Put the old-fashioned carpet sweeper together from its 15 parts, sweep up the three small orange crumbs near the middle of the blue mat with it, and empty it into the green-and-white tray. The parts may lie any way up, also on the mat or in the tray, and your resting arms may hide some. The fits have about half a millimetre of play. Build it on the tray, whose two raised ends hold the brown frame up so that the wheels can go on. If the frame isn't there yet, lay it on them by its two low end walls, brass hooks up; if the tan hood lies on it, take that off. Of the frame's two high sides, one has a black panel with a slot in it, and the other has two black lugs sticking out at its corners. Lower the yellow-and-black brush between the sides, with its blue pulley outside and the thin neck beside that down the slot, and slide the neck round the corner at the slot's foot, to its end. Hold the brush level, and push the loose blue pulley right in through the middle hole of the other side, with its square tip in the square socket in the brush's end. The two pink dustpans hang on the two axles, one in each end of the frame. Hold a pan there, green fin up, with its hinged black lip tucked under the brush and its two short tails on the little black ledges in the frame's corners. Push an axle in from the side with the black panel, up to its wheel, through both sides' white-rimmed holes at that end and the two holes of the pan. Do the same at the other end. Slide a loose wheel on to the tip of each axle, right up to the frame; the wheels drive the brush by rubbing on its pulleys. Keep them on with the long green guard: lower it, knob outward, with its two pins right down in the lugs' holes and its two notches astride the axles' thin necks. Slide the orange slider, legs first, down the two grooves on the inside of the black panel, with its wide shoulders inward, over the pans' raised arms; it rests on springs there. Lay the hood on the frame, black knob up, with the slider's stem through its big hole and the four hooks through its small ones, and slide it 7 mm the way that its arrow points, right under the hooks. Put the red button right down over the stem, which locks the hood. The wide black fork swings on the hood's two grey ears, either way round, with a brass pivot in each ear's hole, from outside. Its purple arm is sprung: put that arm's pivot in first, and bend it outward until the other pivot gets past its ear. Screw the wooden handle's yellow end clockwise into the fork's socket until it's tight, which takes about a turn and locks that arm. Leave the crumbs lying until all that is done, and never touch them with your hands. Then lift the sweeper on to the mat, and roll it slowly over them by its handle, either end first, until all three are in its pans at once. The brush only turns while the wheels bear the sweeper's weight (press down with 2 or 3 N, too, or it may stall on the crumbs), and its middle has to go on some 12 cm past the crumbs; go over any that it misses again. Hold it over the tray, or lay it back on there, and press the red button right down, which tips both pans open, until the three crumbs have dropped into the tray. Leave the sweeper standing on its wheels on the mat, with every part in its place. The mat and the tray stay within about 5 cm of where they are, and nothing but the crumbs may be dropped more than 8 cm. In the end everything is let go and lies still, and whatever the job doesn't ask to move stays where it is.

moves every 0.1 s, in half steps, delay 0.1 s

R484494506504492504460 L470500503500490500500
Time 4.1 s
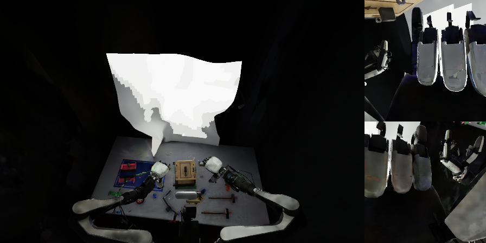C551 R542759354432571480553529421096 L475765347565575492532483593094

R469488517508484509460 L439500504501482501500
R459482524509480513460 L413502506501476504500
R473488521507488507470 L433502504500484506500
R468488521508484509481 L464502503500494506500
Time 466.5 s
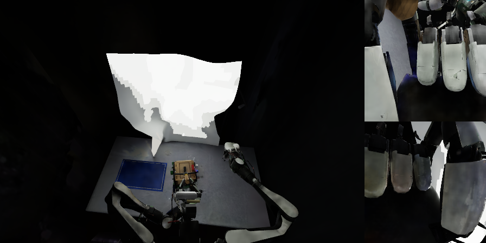C551 R577756382439577520468499405000 L511740333489547588599494516018

R511494506
R505492506
R503492506
R503492506
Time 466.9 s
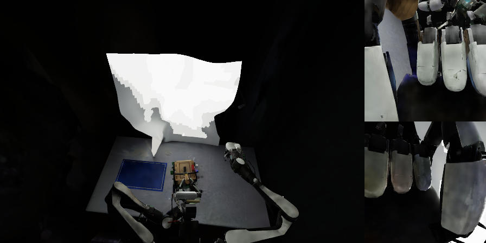C551 R578756382440577520467499406000 L511740333489547588599494516018

R501492504
R500492506
R501494504
R500496503
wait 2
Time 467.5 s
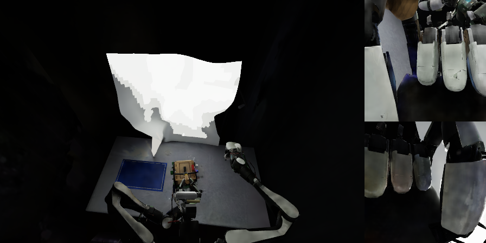C551 R578755382440577521467500406000 L511740333489547588599494516018

hold
L499486520485502498490
L497470538468502497490
L495460551462500497490
L493460555462500497490
L492464559461500495490
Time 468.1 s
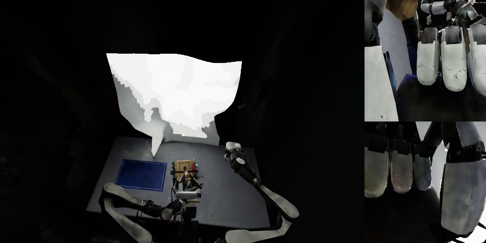C551 R578755382440577521467500406000 L511734341490564576599498515018

L489468562459498494490
L490474566457498491490
L491474570454498491490
L492478577448496490490
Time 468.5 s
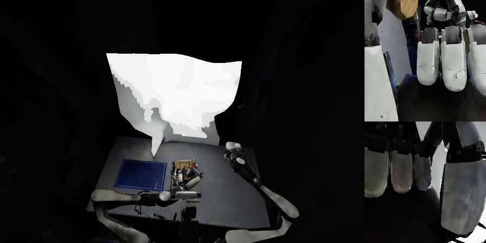C551 R578755382440577521467500406000 L510731349490577563599500515018

L490482584443496487490
L490480587441496489490
L489480589438496489490
L485460567452494489490
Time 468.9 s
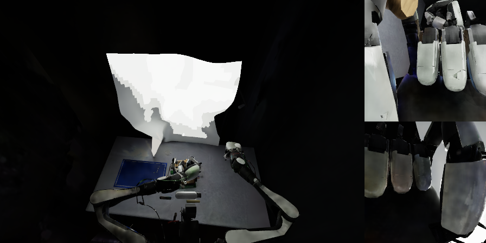C551 R578755382440577521467500406000 L509728360492590544599501516018

L484438545466492493490
L465440518485480495490
L450448505503472497490
L439468504508470500490
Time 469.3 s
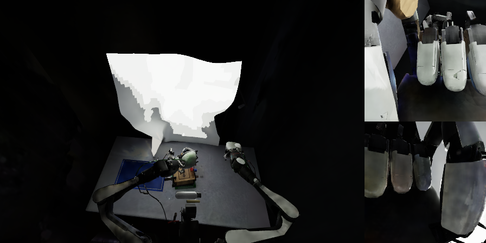C551 R578755382440577521467500406000 L501724364489597523596504529018

L440472506510468499490
L442472507511468498490
L440474508513470499490
L442474507513470499490
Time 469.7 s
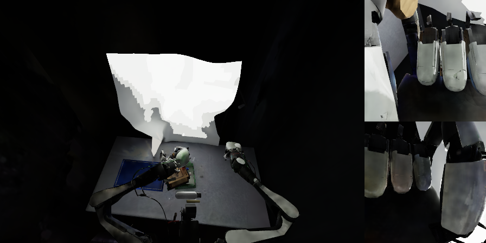C551 R578755382440577521467500406000 L488723364484597520586504551018

L440478506510468499490
L440478506508468500490
L442478507508468500490
L440478508510468502490
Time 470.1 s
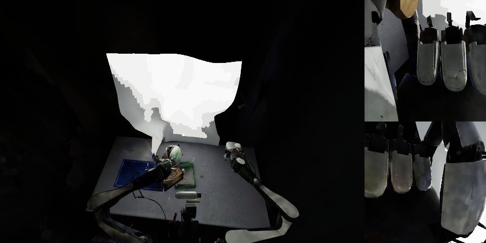C551 R578755382440577521467500406000 L477723364480597515573505568018

L439478510510468502490
L437478508510468502490
L434480508510466502490
L433482510508466503490
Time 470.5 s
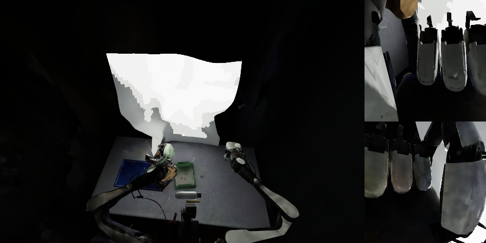C551 R578755382440577521467500406000 L465723364476596511555505583018

L433484510507466502490
L434484508507466502490
L434484508507466505490
L436482510507466505490
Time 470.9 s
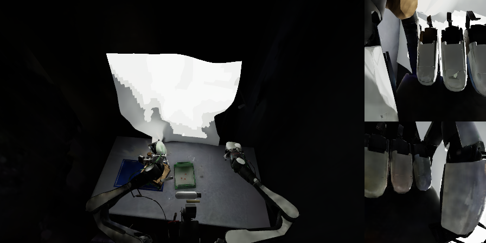C551 R578755382440577521467500406000 L452723364474596505534504594018

L437484508506468503490
L437494508506468503490
L439500507506468503490
L457500506506480503490
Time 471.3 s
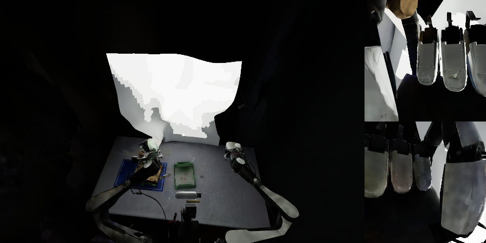C551 R578755382440577521467500406000 L440723364473596499512504599018

L474510507504488504490
L485518508507494505490
L490520509505496506490
L491510508504498504490
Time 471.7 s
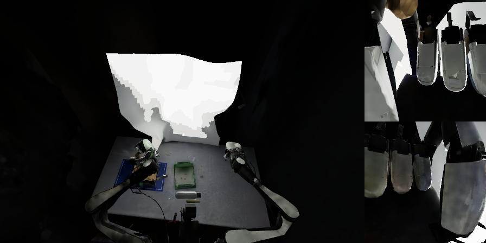C551 R578755382440577521467500406000 L434728364473596496502504600018

L493506507504500504490
L495504507506500503490
L495504507507500505490
L495504507505500506490
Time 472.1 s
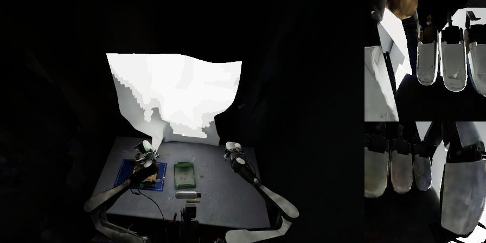C551 R578755382440577521467500406000 L433732364473596496500505600018

L497502508505502506490
L498502507504502504490
L497500508506500503490
L498494507506500503490
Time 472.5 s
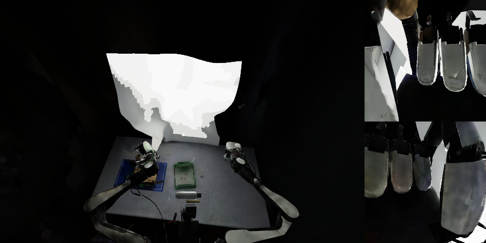C551 R578755382440577521467500406000 L433734364473596495499505600018

L498490507505502506490
L498486507505502506490
L498486507506502503490
L498486507506502503490
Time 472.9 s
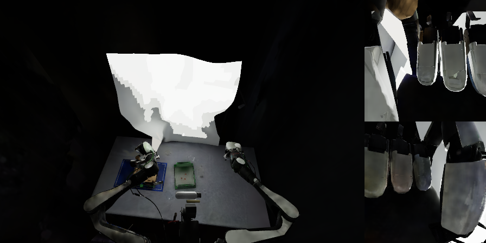C551 R578755382440577521467500406000 L433735364472596495499505600018

L498486507506502503490
L500488506
L501494504
hold
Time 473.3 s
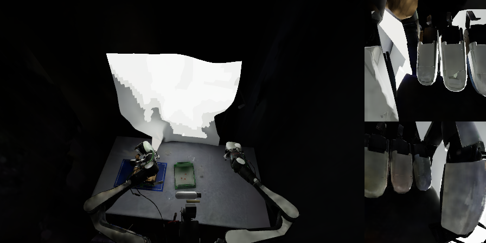C551 R578755382440577521467500406000 L433734365471596498500503600018

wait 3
L501508504
L501516507
L500516506500498500490
L499516501
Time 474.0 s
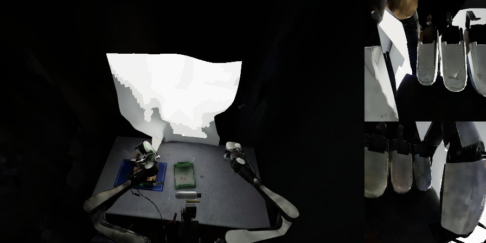C551 R578755382440577521467500406000 L433735366472596498500502600018

L499514499
L499514499
L499516496
L497516494501500501490
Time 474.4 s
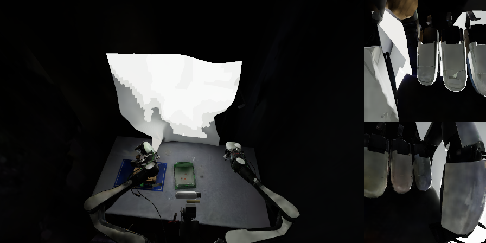C551 R578755382440577521467500406000 L433738366472596498499502600018

L499514493
L497510494
L497508494
L499508496
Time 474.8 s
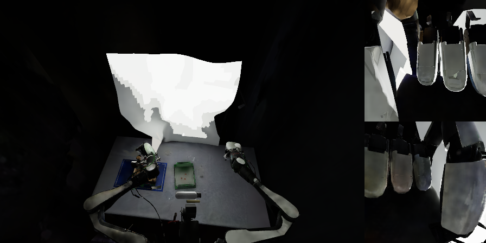C551 R578755382440577521467500406000 L433738365470595500500500600018

L499508496
L499508496
L499508496
L499508496
L500506497
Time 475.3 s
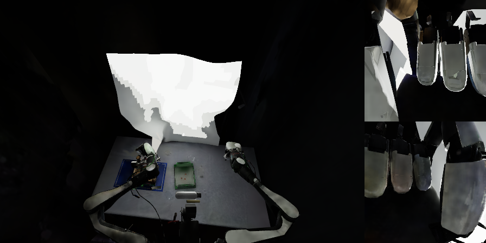C551 R578755382440577521467500406000 L433738366471596500500500600018

L500504497
L501504499
L501504499
hold
L479504500498500486490
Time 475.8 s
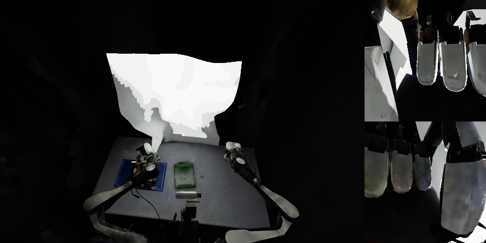C551 R578755382440577521467500406000 L433738366471596500500500600018

L456506505496498471490
L436510504496496463490
L432514502498494462490
L433516501498494462490
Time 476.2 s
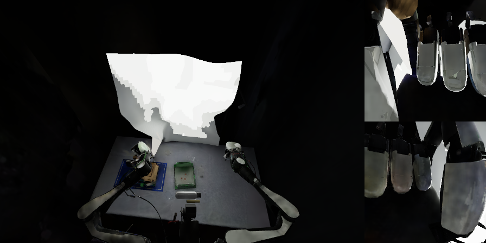C551 R578755382440577521467500406000 L427739367486599498502502600018

L436520501496494460490
L439524501496494460490
L440526503496494460490
L442530501498494462490
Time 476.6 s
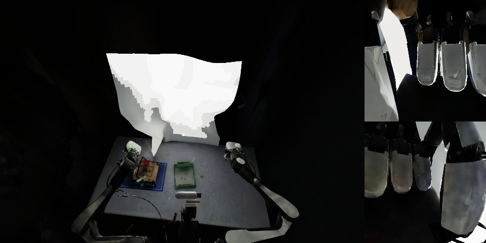C551 R578755382440577521467500406000 L417743368510599496503504600018

L446530500497494464490
L462522500498494474490
L469520499498494480490
L473518500498498483490
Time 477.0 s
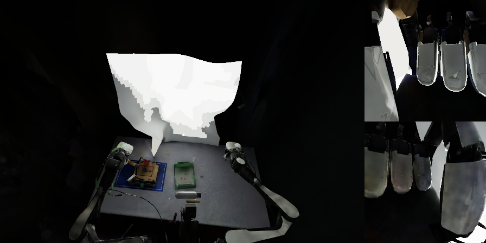C551 R578755382440577521467500406000 L409748368530595494502505600018

L476518500498498486490
L477514499498496489490
L483510499499498493490
L487510501499498493490
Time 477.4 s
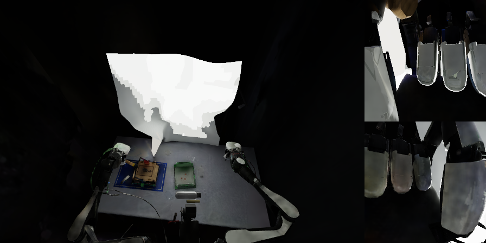C551 R578755382440577521467500406000 L406750368539592493502506600018

L484512501498498491490
L483512499498498491490
L484512501499498490490
L490508501499500493490
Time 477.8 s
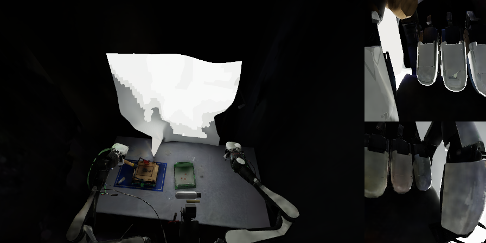C551 R578755382440577521467500406000 L404752369544590493503507600018

L492504500499498499534
L497500500500498500534
L499500499500500500527
L500500500500500500516
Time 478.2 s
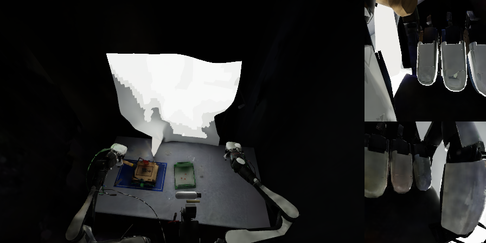C551 R578755382440577521467500406000 L402753369545589493502507600036

L500500500500500500510
L500500500500500500507
L501500501500500500505
L500500500500500500505
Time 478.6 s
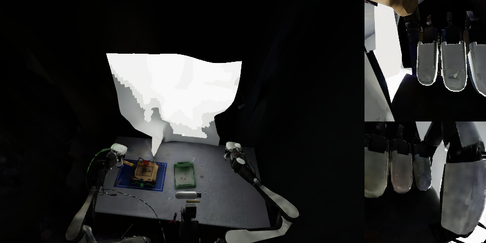C551 R578755382440577521467500406000 L402753369545589493502507600041

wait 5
L498472504
L498468504
L502442511
L501424513
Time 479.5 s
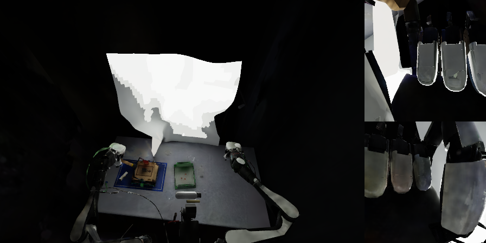C551 R578755382440577521467500406000 L400750368543590491501509600042

L501408516503502494500
L505430514505502493500
L509458510505500493500
L507484505
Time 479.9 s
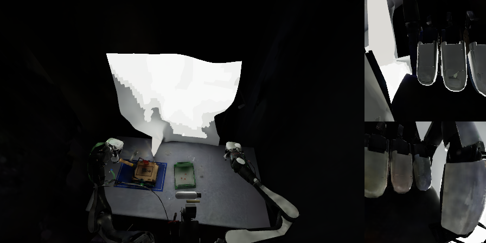C551 R578755382440577521467500406000 L400738370544589492502507600042

L501496501
hold
hold
hold
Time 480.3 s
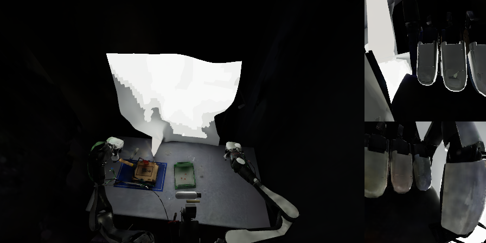C551 R578755382440577521467500406000 L400737370545589492503507600042

hold
R500500500500500500540
R500500500500500500540
R500500500500500500540
R500500500500500500527
R500500500500500500518
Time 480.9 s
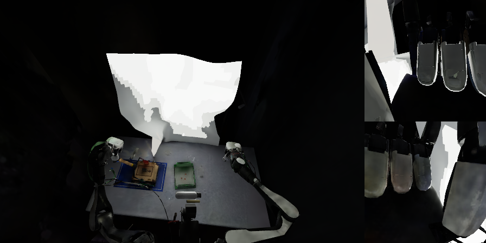C551 R578755382440577521467500406030 L400737370545589492503507600042

R500500500500500500511
R500500500499500499508
R500500500500500500506
R500500500500500500505
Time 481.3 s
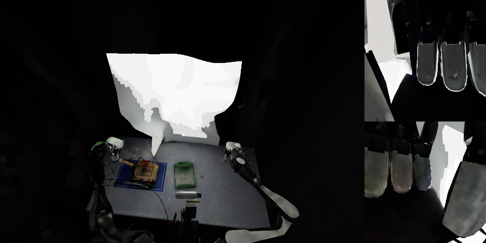C551 R578755383440577521467500406041 L400737370545589492503507600042

R500500500500500500505
hold
hold
hold
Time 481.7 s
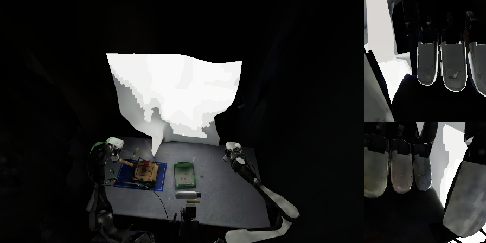C551 R578755383439577521467500406041 L400737370545589492503507600043

hold
hold
hold
hold
